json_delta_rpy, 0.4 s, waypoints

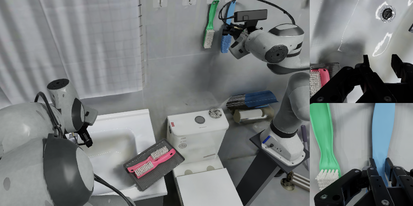R 383 -348 521, 93 -33 -17, -34 -94 -1, 19. L 365 397 182, 2 -6 -100, 100 10 2, 41. Camera -257 423 966, 61 -36 -71, -51 -86 0

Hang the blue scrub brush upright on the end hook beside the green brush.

{"right": {"position": {"x": -0.6, "y": -0.1, "z": -0.8}, "rotation": {"roll": 0.1, "pitch": 0.2, "yaw": -0.1}, "grip": 0.47}, "left": {"position": {"x": -0.1, "y": 0.1, "z": 0.0}}}
